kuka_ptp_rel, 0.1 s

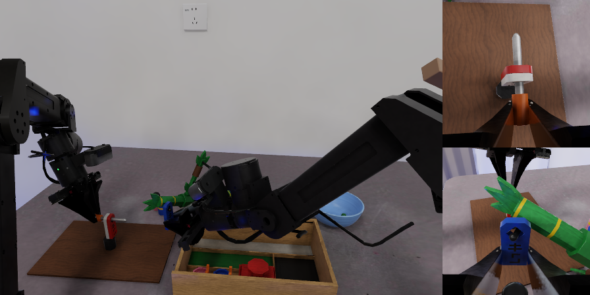R joints 51 112 62 28 -24 -11, 284 154 120, 21 91 -36, 98 -22 -1, 23. L joints 19 114 90 -83 23 109, 313 341 90, -16 -45 -88, -98 -3 19, 13. Camera -195 -17 478, 92 14 -38, 15 -99 0

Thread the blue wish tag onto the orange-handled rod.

R: GRIP(13.3)
L: PTP_REL {A1 0.73, A2 1.08, A3 -0.14, A4 1.90, A5 0.76, A6 0.84}
L: GRIP(0.0)
